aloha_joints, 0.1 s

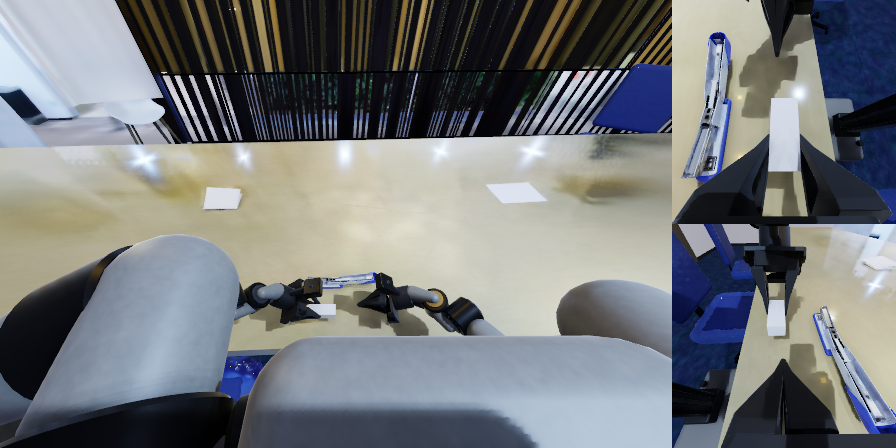R joints 25 42 -15 -119 -4 -5 -61, 336 -10 68, 2 91 -42, 100 -2 0, 0. L joints -1 71 -41 -119 4 1 -41, 326 114 56, 0 -70 -72, -100 -1 1, 31. Torso joints 695. Base. Camera 65 60 672, 69 0 -72, 0 -100 0
[-0.024, 1.238, -0.723, -2.069, 0.074, 0.009, -0.713, 0.34, 0.429, 0.737, -0.262, -2.077, -0.064, -0.082, -1.072, 0.00, 0.695, 0.000, 0.000, 0.000]

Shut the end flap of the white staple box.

[-0.017, 1.210, -0.709, -2.023, 0.060, -0.012, -0.727, 0.22, 0.401, 0.748, -0.217, -2.007, -0.004, -0.147, -1.126, 0.00, 0.695, 0.000, 0.000, 0.000]
